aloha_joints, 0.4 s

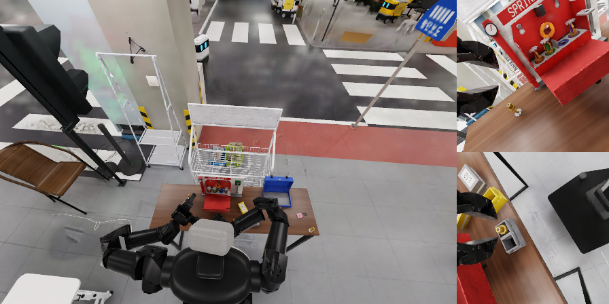R joints -77 -19 114 -133 39 61 93, 286 -17 143, 20 -13 -97, 51 86 -1, 33. L joints -27 70 -69 -143 -76 43 -62, 446 201 226, 79 -5 -62, -46 61 -64, 32. Camera -45 -56 1357, 62 2 -79, 5 -100 1
[-0.479, 1.216, -1.206, -2.498, -1.330, 0.747, -1.087, 0.33, -1.339, -0.333, 1.991, -2.328, 0.681, 1.066, 1.631, 0.34]

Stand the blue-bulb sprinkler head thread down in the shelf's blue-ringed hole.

[-0.385, 1.379, -1.107, -2.611, -0.995, 0.938, -0.838, 0.32, -1.381, -0.316, 2.011, -2.331, 0.641, 1.092, 1.602, 0.35]
